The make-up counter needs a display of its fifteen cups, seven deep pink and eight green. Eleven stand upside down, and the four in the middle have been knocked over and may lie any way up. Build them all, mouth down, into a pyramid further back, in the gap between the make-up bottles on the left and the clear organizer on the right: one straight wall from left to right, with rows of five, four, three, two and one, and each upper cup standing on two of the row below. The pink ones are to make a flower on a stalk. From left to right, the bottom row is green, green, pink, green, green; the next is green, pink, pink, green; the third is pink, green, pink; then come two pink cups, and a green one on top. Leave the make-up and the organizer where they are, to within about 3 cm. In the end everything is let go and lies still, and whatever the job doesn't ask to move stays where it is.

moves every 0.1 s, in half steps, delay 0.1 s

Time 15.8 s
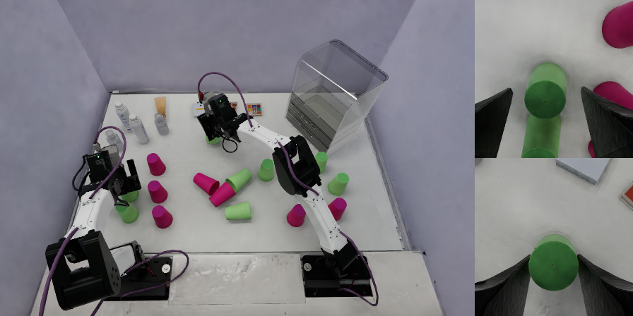C558 R474718421451564560577499564050 L404717358481577561595499531080

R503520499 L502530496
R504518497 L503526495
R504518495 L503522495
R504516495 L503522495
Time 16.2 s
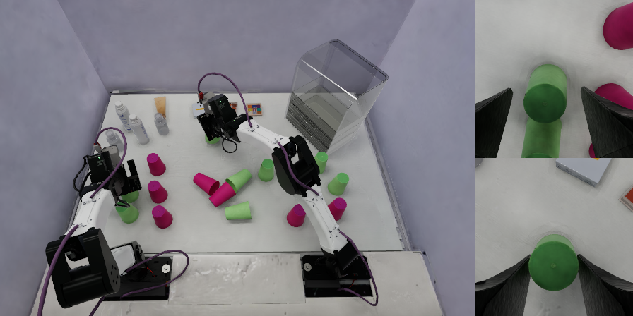C558 R474718421451563560577499564050 L404718358481576561595499531080

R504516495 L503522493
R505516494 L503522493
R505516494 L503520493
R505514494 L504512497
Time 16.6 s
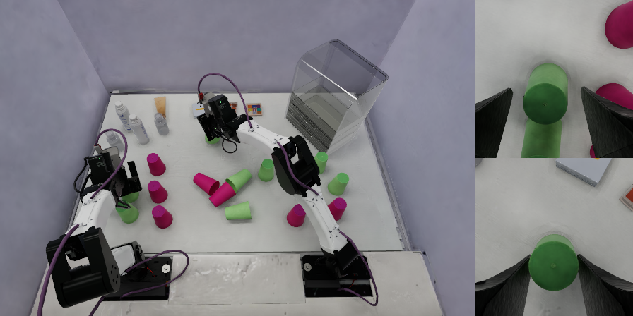C558 R474719421451563560577499564050 L404720358481577561595499531080

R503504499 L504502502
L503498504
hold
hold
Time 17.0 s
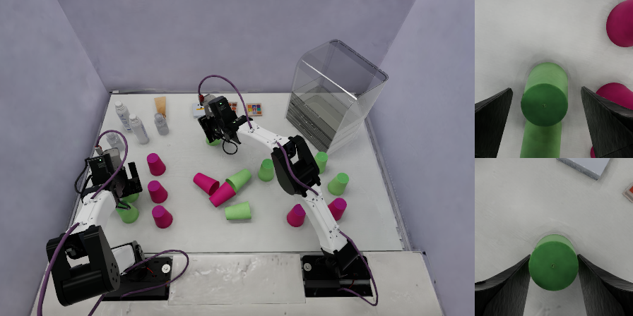C558 R474721420452564559577499564050 L404720358481577561595499531080

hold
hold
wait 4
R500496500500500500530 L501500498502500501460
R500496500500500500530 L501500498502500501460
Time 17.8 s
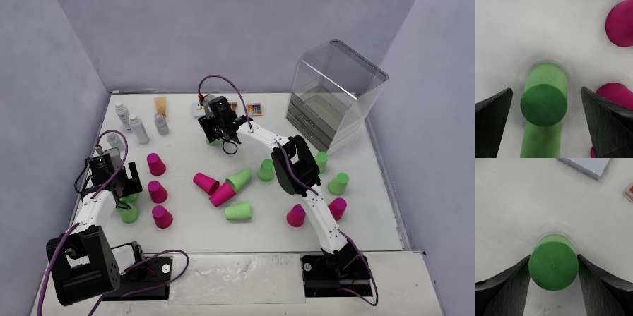C558 R474721420452564559577499564050 L404720358482577561595499530075

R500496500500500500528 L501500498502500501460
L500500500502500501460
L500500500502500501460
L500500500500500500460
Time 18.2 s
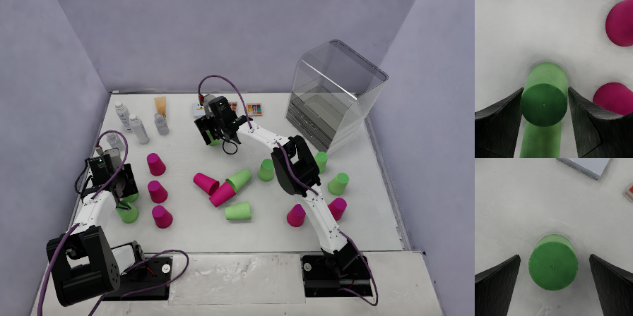C558 R474721420452564559577499564079 L404721357482577561595499530050

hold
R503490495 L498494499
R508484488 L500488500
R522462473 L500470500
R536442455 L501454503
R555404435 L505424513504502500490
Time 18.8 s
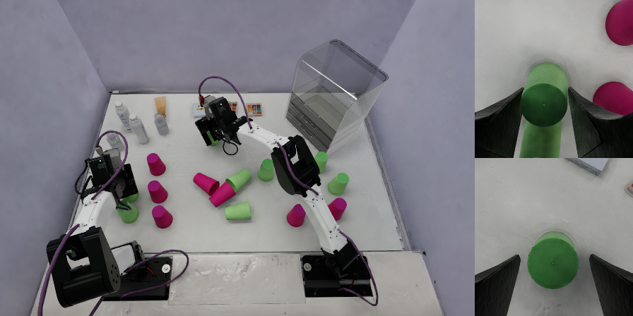C558 R477724417454568557577499564079 L404720357482578560595499530050

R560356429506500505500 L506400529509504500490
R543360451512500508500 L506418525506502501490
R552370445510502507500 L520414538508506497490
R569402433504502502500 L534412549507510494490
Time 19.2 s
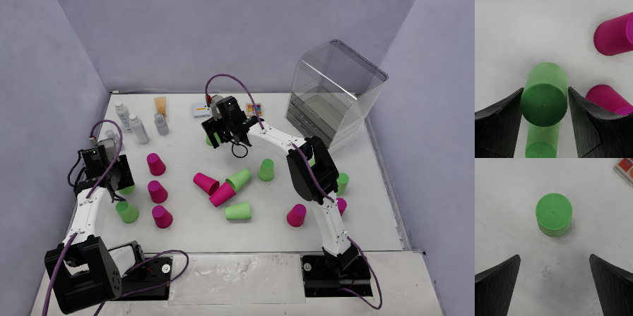C558 R483708410452565559577499564079 L404709361481574565596499529050

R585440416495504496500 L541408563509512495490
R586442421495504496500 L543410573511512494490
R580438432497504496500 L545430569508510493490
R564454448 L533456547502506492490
